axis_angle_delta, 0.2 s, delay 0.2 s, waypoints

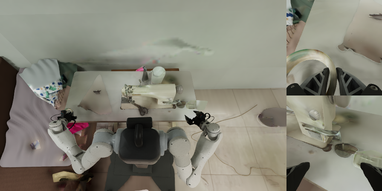R 260 -391 130, 75 35 -57, 42 -91 -1, 82. L 330 593 49, 75 -2 -67, -2 -100 0, 12. Camera -167 -18 1246, 48 -1 -88, -2 -100 -1

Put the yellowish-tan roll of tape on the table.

left position: 0.0 0.0 -2.3; rotation: -0.27 0.86 0.43 0.2; gripper: 0.0
